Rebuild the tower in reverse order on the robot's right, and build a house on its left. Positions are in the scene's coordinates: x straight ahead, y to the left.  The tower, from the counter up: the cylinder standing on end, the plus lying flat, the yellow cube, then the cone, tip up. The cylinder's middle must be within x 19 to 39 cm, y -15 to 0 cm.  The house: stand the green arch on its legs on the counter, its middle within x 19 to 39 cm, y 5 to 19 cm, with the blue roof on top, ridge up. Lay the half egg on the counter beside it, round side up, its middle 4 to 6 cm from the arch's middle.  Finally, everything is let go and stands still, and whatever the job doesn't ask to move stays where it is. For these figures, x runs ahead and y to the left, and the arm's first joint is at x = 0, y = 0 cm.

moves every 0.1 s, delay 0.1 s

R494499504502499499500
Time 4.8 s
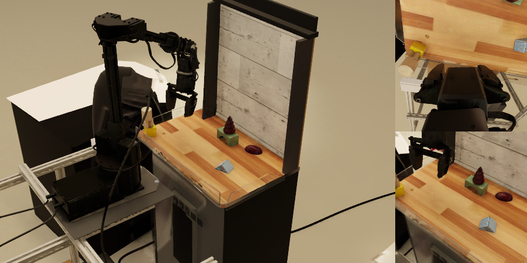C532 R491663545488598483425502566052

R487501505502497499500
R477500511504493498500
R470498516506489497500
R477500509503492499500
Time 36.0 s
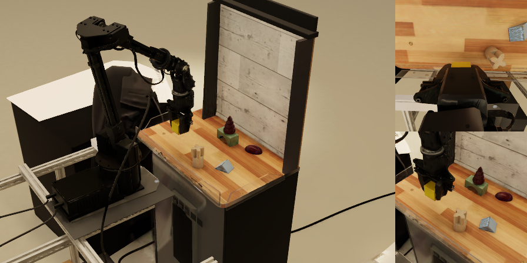C532 R492670535499600500439499579029

R513501485500498500490
R514503485500495500490
R514504485500497499490
R512503488501498499490
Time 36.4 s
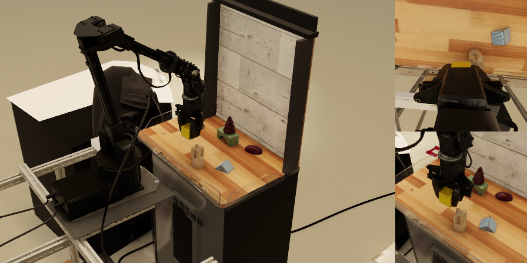C532 R498669528499600500434499575029

R510503490501498499490
R507502494
R505503496
R505505496500498499490
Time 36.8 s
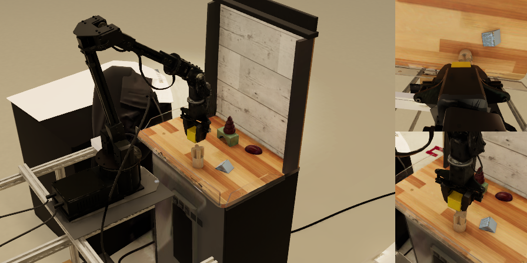C532 R502669524500600501431499573029

R505506495
R504506495
R502502498500499500490
R501498501
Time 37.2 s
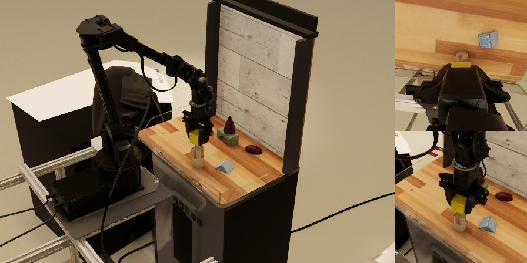C532 R503671522500600501430500572029

R501499501
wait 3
R499505501500498499490
R497511502
R498511501
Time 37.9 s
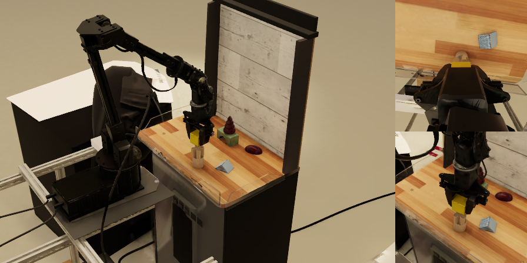C532 R503671522501600501430500571029

R498510500
R499507500
R498505500
R499503501500499500518
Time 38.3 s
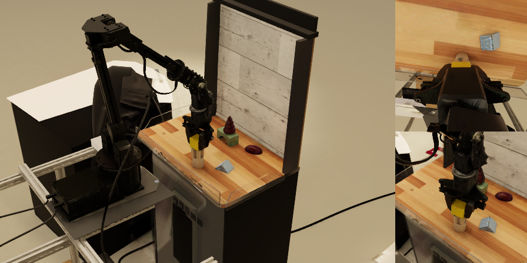C532 R503674523501600501430500571029

R499503500500500501518
R499502500500500501515
hold
hold
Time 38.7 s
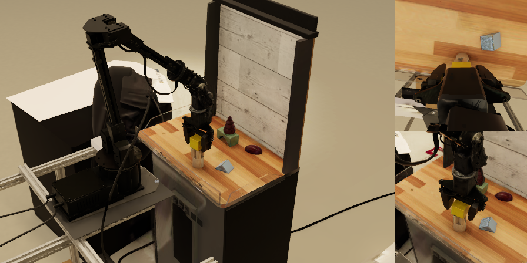C532 R503675523501600501429500571045

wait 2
R504483501501500497500
R508465501502501495500
R512471513500495499507
R519483527498488501507
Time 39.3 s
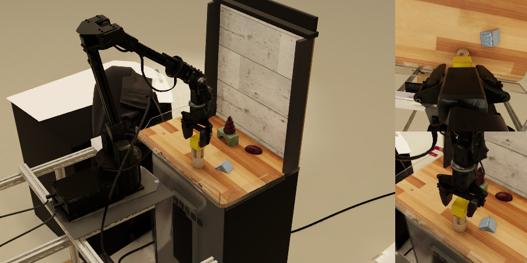C532 R503669523500600501429500570047

R520494531498487502500
R520498531499489501500
R519498528499491500500
R519500528499490500500
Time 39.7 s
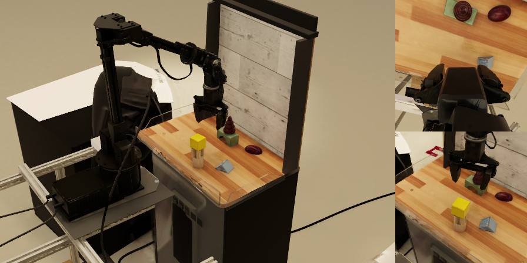C532 R512665534500600500419500558051

R520501529500490500500
R518502527500491500500
R510502515499495500500
R508503512500496500500
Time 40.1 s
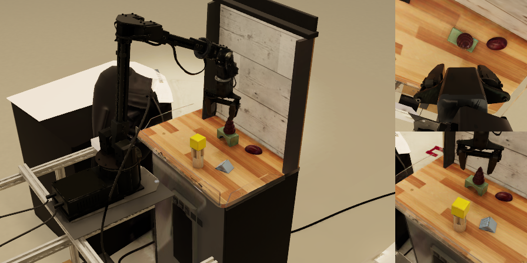C532 R519666544500600500412500548051

R509504514500495500500
R509504514500496500500
R507503512500497500500
R505501507
